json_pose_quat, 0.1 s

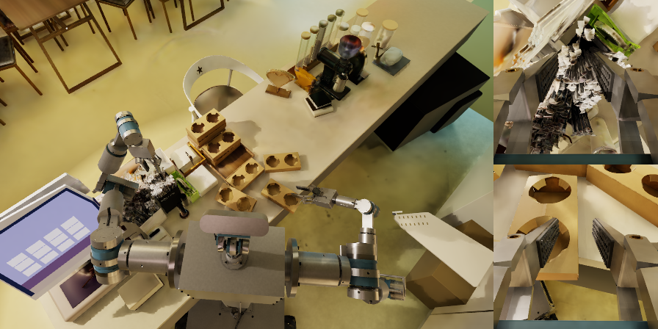R 449 -263 58, 40 69 -60, 86 -50 0, 40. L 412 400 269, 0 0 -100, -2 -100 0, 40. Camera -162 -34 1406, 48 2 -87, 7 -100 2
{"right": {"position": [0.449, -0.263, 0.058], "rotation": [0.222, -0.776, -0.447, -0.387], "gripper": 0.040}, "left": {"position": [0.412, 0.400, 0.269], "rotation": [0.001, 1.000, -0.012, 0.001], "gripper": 0.040}}

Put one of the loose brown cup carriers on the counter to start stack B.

{"right": {"position": [0.449, -0.260, 0.046], "rotation": [0.220, -0.775, -0.447, -0.388]}, "left": {"rotation": [0.000, 1.000, -0.012, 0.001]}}
